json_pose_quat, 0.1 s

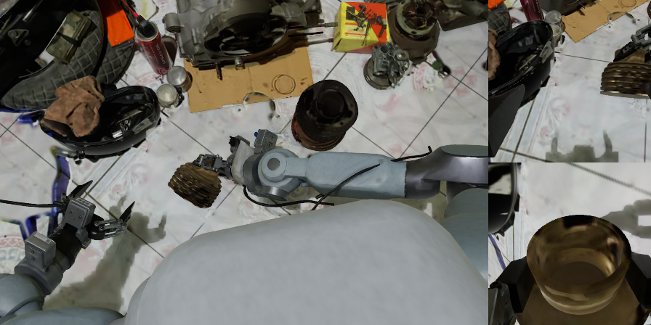R 302 89 78, 26 57 -78, -38 -67 -63, 69. L 254 276 283, 61 -46 -64, -60 -80 0, 101. Camera 107 22 1186, 17 -3 -99, -20 -98 0
{"right": {"position": [0.302, 0.089, 0.078], "rotation": [0.330, -0.913, 0.232, -0.061], "gripper": 0.069}, "left": {"position": [0.254, 0.276, 0.283], "rotation": [0.134, 0.858, -0.289, 0.402], "gripper": 0.101}}

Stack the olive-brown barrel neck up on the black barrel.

{"right": {"position": [0.303, 0.099, 0.093], "rotation": [0.310, -0.931, 0.165, -0.096], "gripper": 0.028}}
